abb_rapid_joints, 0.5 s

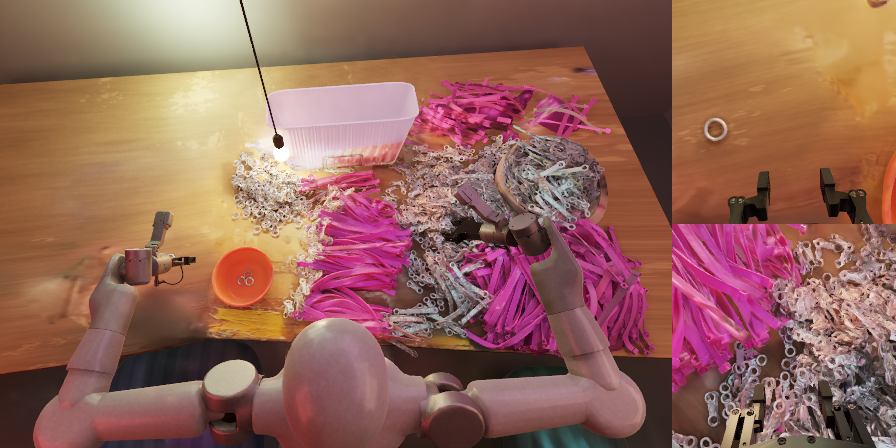R joints 127 81 -123 -99 60 48 47, 460 -312 232, 39 41 -82, 73 -68 0, 42. L joints -42 95 52 -99 -101 57 9, 378 506 110, 37 2 -93, 5 -100 0, 41. Camera 55 3 1198, 39 2 -92, 3 -100 -1
T_ROB_R: MoveAbsJ [126.7,81.1,-122.6,-98.6,59.7,48.0,47.2], vmax, fine, tool0;
T_ROB_R: g_MoveTo 42.2;
T_ROB_L: MoveAbsJ [-42.1,95.2,52.4,-98.8,-101.1,57.3,9.3], vmax, fine, tool0;
T_ROB_L: g_MoveTo 40.7;

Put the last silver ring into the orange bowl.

T_ROB_R: g_MoveTo 42.6;
T_ROB_L: MoveAbsJ [-41.0,86.9,53.1,-79.4,-90.1,55.3,0.5], vmax, fine, tool0;
T_ROB_L: g_MoveTo 42.0;
